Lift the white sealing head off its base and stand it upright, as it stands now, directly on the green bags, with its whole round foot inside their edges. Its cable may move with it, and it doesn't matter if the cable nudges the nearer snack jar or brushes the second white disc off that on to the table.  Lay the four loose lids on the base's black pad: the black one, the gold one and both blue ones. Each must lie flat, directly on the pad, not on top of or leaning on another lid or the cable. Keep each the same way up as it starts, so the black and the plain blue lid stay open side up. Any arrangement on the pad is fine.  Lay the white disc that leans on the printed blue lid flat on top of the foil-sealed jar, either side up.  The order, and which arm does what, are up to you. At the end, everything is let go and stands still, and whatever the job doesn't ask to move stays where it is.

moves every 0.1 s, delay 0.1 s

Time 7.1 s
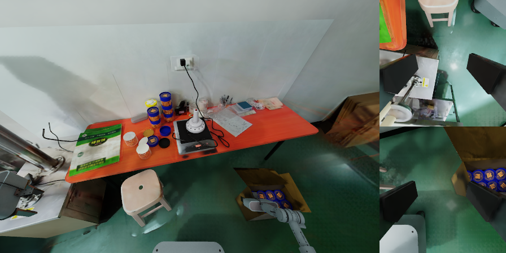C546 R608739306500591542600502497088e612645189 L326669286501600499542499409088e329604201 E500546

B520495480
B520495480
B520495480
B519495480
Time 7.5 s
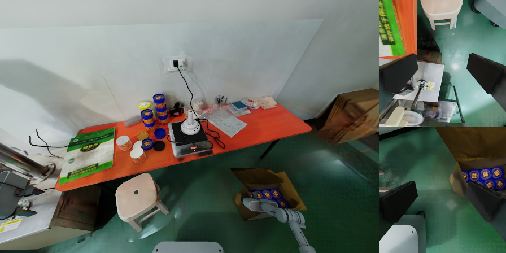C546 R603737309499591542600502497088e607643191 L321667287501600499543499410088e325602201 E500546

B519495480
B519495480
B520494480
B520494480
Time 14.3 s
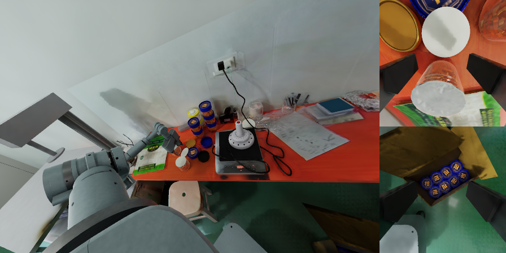C541 R618738211530591529567502426088e536643127 L403688394503600506464507407088e345611322 E550554

L500514499
L500515499
L500515500
L500509500
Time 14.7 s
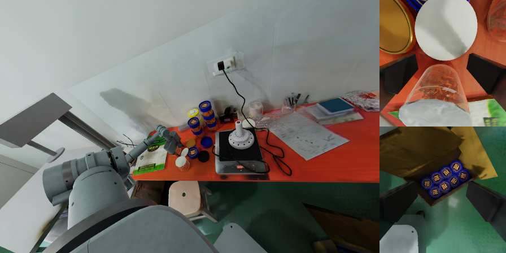C541 R618738211530591529567502426088e536643127 L403694394503600506465507407088e346612322 E550554

L502504498
L504502498
L505503498
L505503498
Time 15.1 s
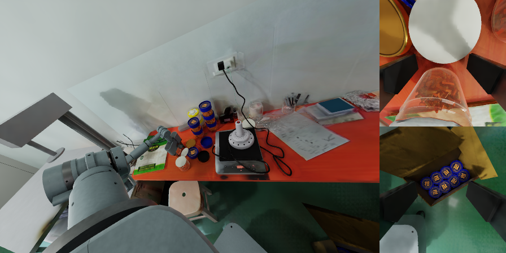C541 R618738211530591529567502426088e536643127 L403696394502600506464506407088e346613321 E550554

L503502499
hold
L500500500499500500495
L500500500499501500495
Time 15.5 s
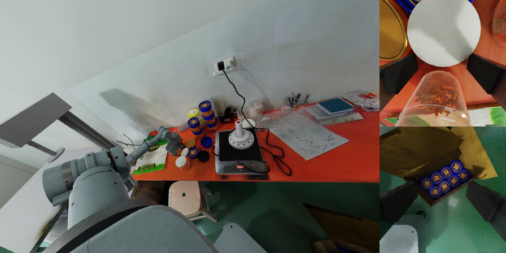C541 R618738211530591529567502426088e536643127 L404696394503600506464506407086e347613322 E550554

L501500500500500500495e503503498
L500500499500500500495e503504497
L501500500500500500495
L500482500500500500508
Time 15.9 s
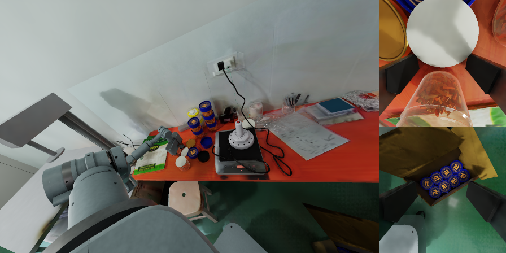C541 R618738211530591529567502426088e536643127 L405696394502600506464506407084e347614322 E550554

L500463500
L501456501
L500456502
L500456501
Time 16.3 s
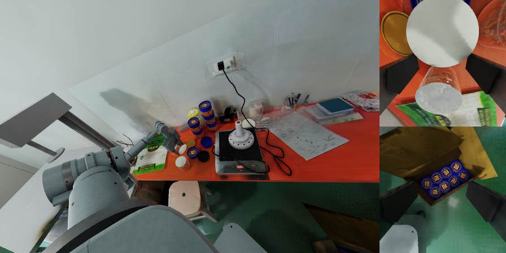C541 R618738211530591529567502426088e536643127 L405682393503600505464506407084e346611323 E550554

L500456501
L500475502
L500493502
hold
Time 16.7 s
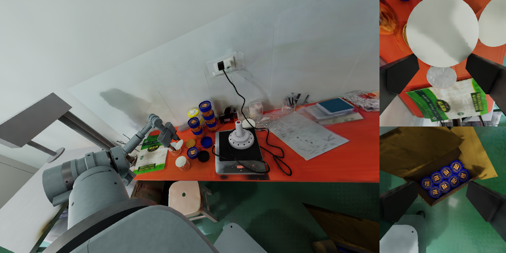C541 R618738211530591529567502426088e536643127 L405669393503600505464506407084e345607327 E550554

hold
L486505506501500507500e500495507
L455513519504500524500e498483522
L434512530508500535500e498473533
L446504527508501529500e500477527
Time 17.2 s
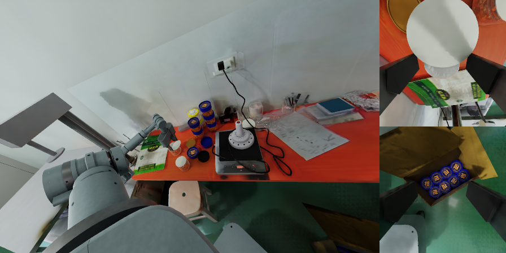C541 R618738211530591529567502426088e536643127 L393672399481598510464502407084e344604331 E550554

L476500512503501513500e501490513
L495499502
hold
hold
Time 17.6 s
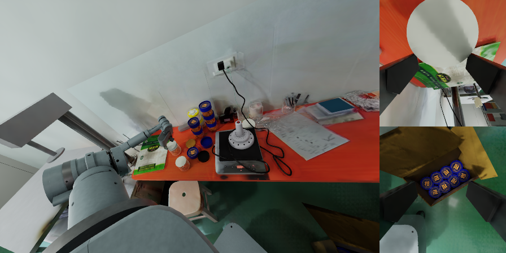C541 R618738211530591529567502426088e536643127 L383673404463592515463500407084e344599337 E550554

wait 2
L501506501
L501512501
L501513500
L500506500500500500514
hold
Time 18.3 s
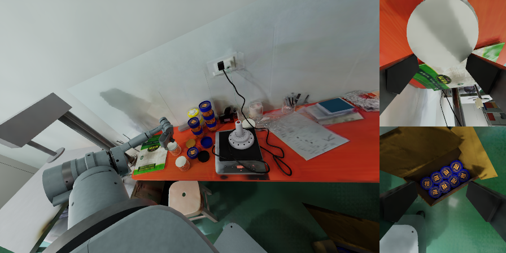C541 R618738211530591529567502426088e536643127 L383676404463592515462499407085e345599338 E550554

hold
hold
hold
hold
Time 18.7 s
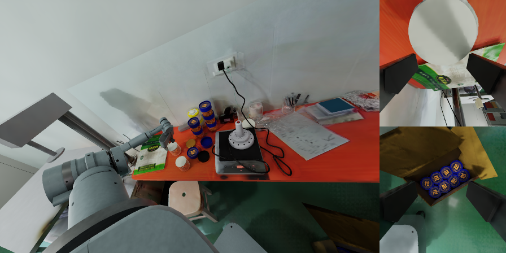C541 R618738211530591529567502426088e536643127 L383677404463592514462499407087e345599338 E550554

L497485502
L493470503
L506473500
L521480497
L528482496
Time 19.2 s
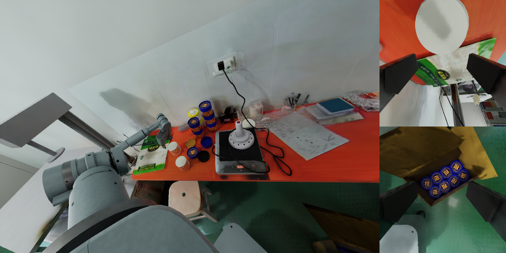C541 R618738211530591529567502426088e536643127 L384668404463592514463499407087e345597339 E550554

L527481497
L516489499e509503508
L505497501e504505501
hold
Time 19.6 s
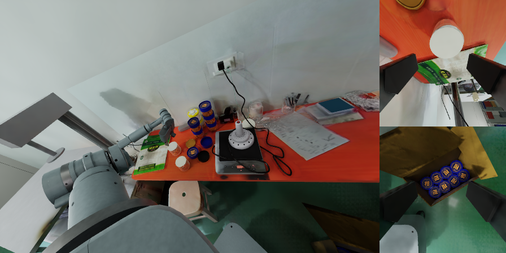C541 R618738211530591529567502426088e536643127 L392662403463592515462500407087e348597344 E550554

hold
hold
L502501499500499500500e501501500
L506503498500497499500e504504501
L513506497501493496500e508509501
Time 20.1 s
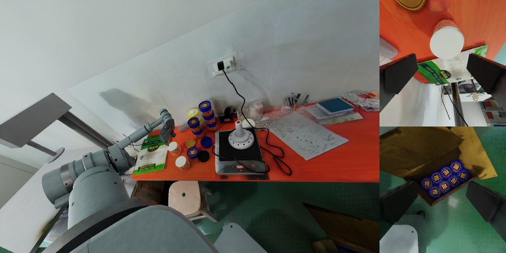C541 R618738211530591529567502426088e536643127 L393662403463592514464500407087e349598344 E550554

L520509496502490495500e512513501
L527511495501487494500e517516503
L535512493501485492500e522519504
L542512493501484491500e526521505
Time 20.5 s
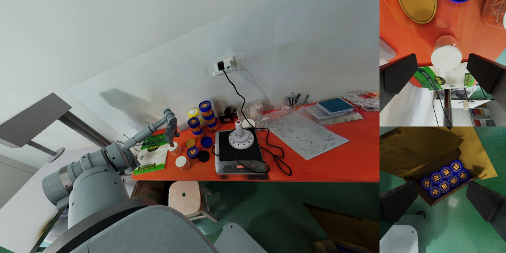C541 R618738211530591529567502426088e536643127 L402666401468594510480504402087e355603345 E550554

L550511492501482491500e531521507
L558508492501481491500e537521510
L566504491500482491500e542520511
L572500491500482490500e547517513
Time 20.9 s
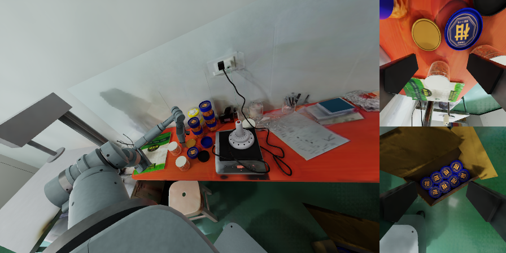C541 R618738211530591529567502426088e536643127 L423671397478597504509506401087e369612348 E550554

L576494491500482491500e551514513
L579488490500482492500e554510514
L581482490501483492500e556505515
L580477488501485492500e557501514
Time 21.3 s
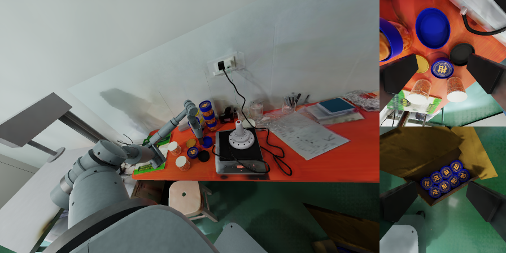C541 R618738211530591529567502426088e536643127 L454668392490599499537503407087e390617354 E550554

L578472488501486493500e557496514
L575467488502487494500e557491514
L570464487502488494500e554487513
L563464486502490495500e550485511
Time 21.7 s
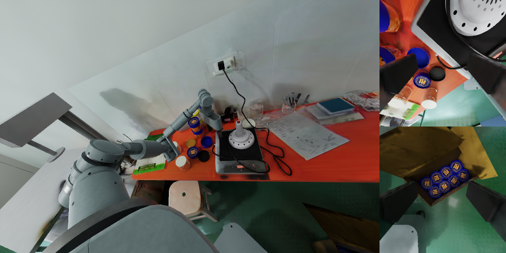C541 R618738211530591529567502426088e536643127 L486656386499600500557500418087e413615359 E550554

L555464487503491496500e546483509
L548466488503492496500e540482507
L540469489502493496500e534483505
L531474491502494497500e528485504
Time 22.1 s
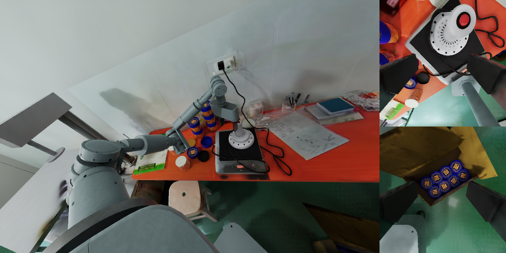C541 R618738211530591529567502426088e536643127 L507642381505600503568499426087e430609363 E550554

L522481493502496498500e520489503
L513489496e512493501
L505496499e505497501
hold
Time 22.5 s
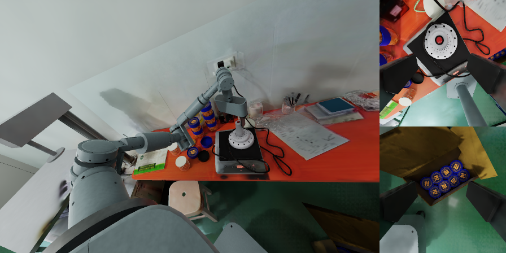C541 R618738211530591529567502426088e536643127 L515636378507600505571499430087e438605364 E550554

hold
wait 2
L502504503
L505509506
L505511508
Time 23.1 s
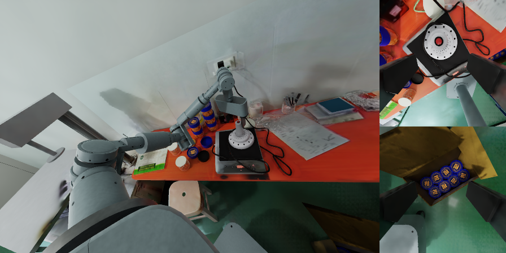C541 R618738211530591529567502426088e536643127 L516637379507600505571499430087e438605363 E550554

L505511508e507507492
L505510508e508509490
L506510506
L505511507
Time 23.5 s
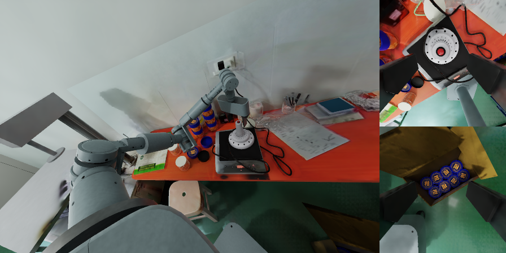C541 R618738211530591529567502426088e536643127 L518641383507600506571499430087e440607362 E550554

L503508505
L502509503e505507492
L502512502e505510490
L502514501
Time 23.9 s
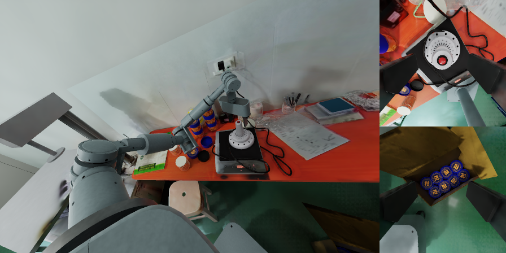C541 R618738211530591529567502426088e536643127 L520645385507600506571499430087e441608360 E550554

L501514502
L501514502
L501515501
L501515502e503509491
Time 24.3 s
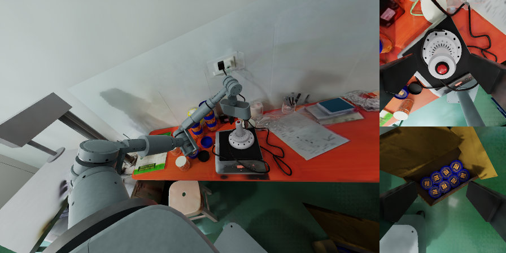C541 R618738211530591529567502426088e536643127 L521650386507600505571499430087e441611358 E550554

L500509501e504508491
L501503499500500500460
L501501500501500500460
L500500500500500500460
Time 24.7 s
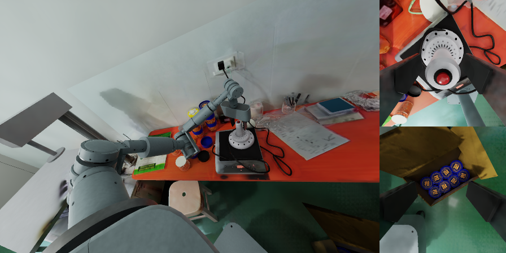C541 R618738211530591529567502426088e536643127 L521654386507600506571499430062e441613356 E550554

L500500500500500500460
L500500500500500500460
L500500500500500500463
L500500500500500500463
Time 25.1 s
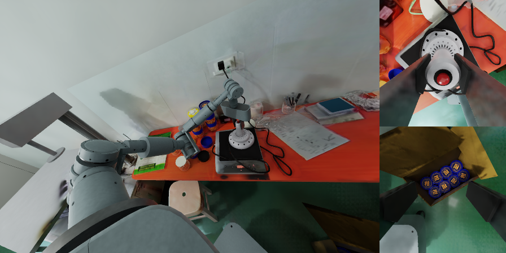C541 R618738211530591529567502426088e536643127 L521654386507600506571499430038e441613356 E550554

L500500500500500500463
L491482501500499500490
L482464502500498500490
L471464503500496500490
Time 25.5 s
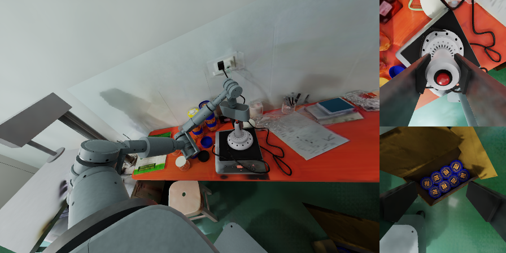C541 R618738211530591529567502426088e536643127 L518650385506600505572499430038e440613356 E550554

L460469505501494500490
L456473505501494500490
L456474506500495499490
L456473506500495499490e484503502
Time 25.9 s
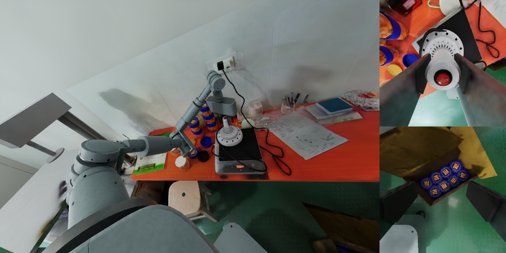C541 R618738211530591529567502426088e536643127 L502637387505600505577499436038e434612359 E550554

L456473506500494500490e486502501
L457473505500494500490
L456473505501494500490
L456473505501495499490
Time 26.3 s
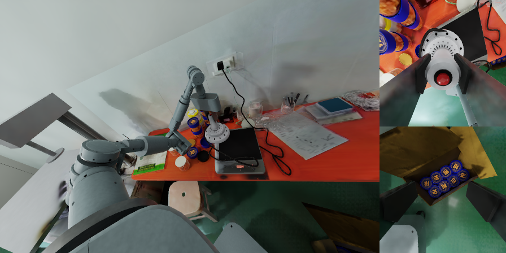C541 R618738211530591529567502426088e536643127 L483626389505600506582500443038e427612360 E550554

L456473506500495499490
L456473506500494500490
L456473506500494500490
L456473505500494500490
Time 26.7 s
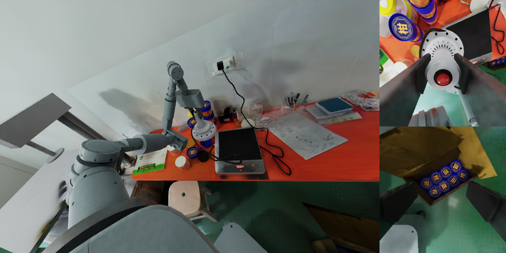C541 R618738211530591529567502426088e536643127 L464615392504600506587499450038e421609363 E550554

L456473505501494499490
L456473506501494499490
L456472506501494500490e475481513
L456472505500494500490e470478514
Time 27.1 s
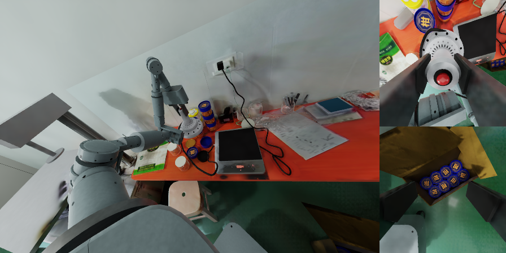C541 R618738211530591529567502426088e536643127 L445603394504600507590500457038e416605367 E550554

L455472505500494500490
L474483504501496500490
L493495502e491495502
Le494499500
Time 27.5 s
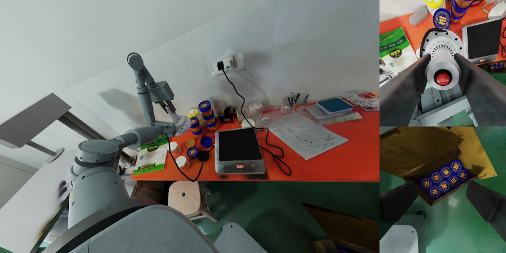C541 R618738211530591529567502426088e536643127 L432595396503600508593500464038e407598371 E550554

hold
hold
hold
hold
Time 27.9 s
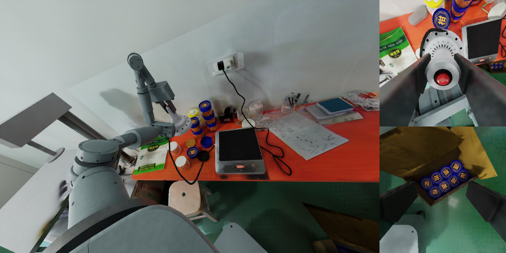C541 R618738211530591529567502426088e536643127 L432595396503600507593500463038e406598371 E550554

hold
L499503502499499499490e498502499
L495511506497495497490e492507495
L487522512495488495490e484514489
L477533518493483495490e477520484
L465542522493478495490e471523479
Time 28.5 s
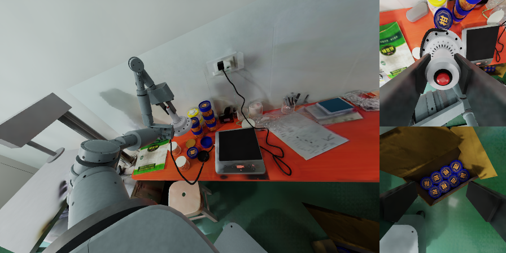C541 R618738211530591529567502426088e536643127 L429601400508600504596493475038e402602368 E550554

L450549525493474495490e465524474
L434554526494471496490e461523470
L417556523496469499490e458520467
L401555517498469502490e457516466
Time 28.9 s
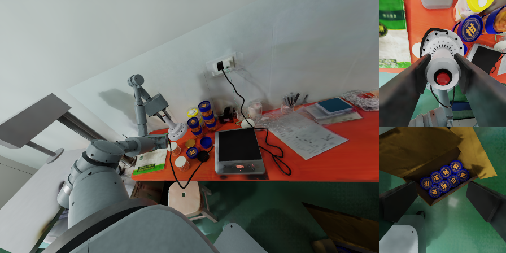C541 R618738211530591529567502426088e536643127 L406622411515599500598485515038e387611357 E550554

L390551508499471505490e458511466
L386543498500473507490e460507467
L387534490500475508490e463503470
L396525484501479508490e468500473
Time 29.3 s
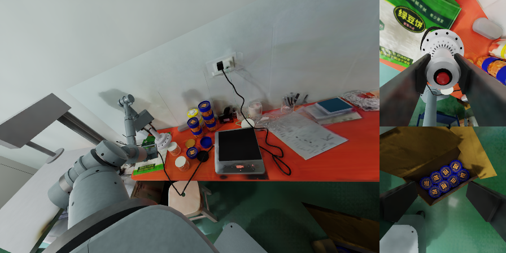C541 R618738211530591529567502426088e536643127 L360642414507600504584492554038e371616344 E550554

L412516482501483508490e474498478
L434510483500488507490e481498484
L461505489500494504490e489498490
L485502495e495500496
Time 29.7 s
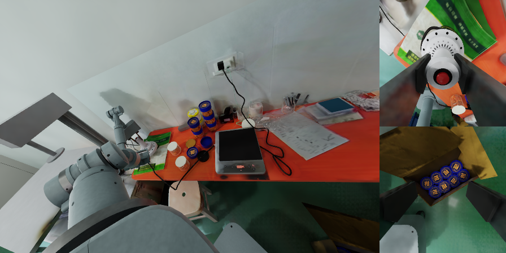C541 R618738211530591529567502426088e536643127 L327649408495600505571500571038e361615336 E550554

L497500499
hold
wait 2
L501506500
L501512500
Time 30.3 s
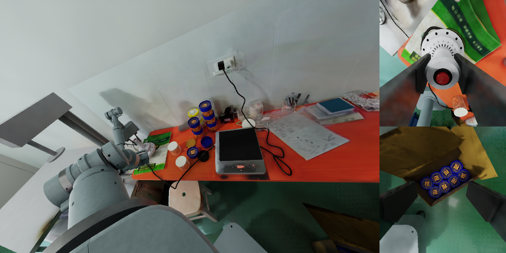C541 R618738211530591529567502426088e536643127 L325650408494600505570500571038e360615335 E550554

L501514500
L501515500
L501515500
L501515499
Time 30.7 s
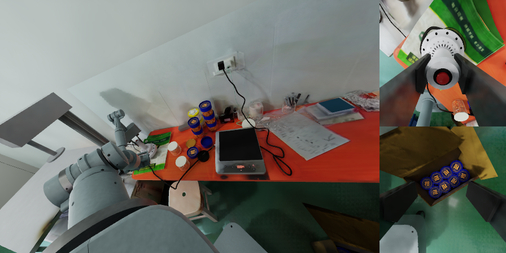C541 R618738211530591529567502426088e536643127 L326655408495600506570500571038e361617333 E550554

L501514499
L501514500
L501511500
L500509499
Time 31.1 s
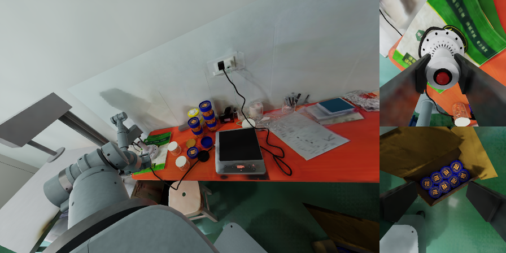C541 R618738211530591529567502426088e536643127 L326661408495600506570499571038e362619331 E550554

L500508500
L501507500
L501504500500500500533
L500502499500500500533
